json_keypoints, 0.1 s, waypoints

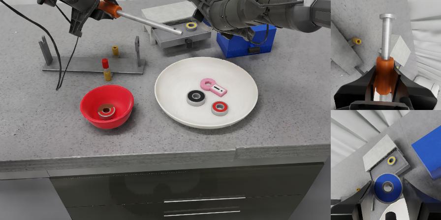R 477 -143 129, 79 29 -54, -9 -82 -56, 48. L 501 69 149, 56 -43 -70, 56 -42 71, 24. Camera -133 -34 480, 69 -1 -72, -4 -100 -2
{"right": {"points": [382.4, -177.9, 194.2, 479.8, -115.4, 147.9, 473.9, -170.9, 109.8]}, "left": {"points": [433.3, 121.2, 233.5, 513.1, 59.8, 164.7, 488.5, 78.4, 133.5]}}

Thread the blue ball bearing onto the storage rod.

{"right": {"points": [353.9, -193.4, 189.4, 457.9, -154.5, 142.3, 453.8, -170.7, 125.9]}, "left": {"points": [434.1, 121.4, 234.2, 506.8, 65.1, 156.5, 495.4, 73.4, 142.4]}}
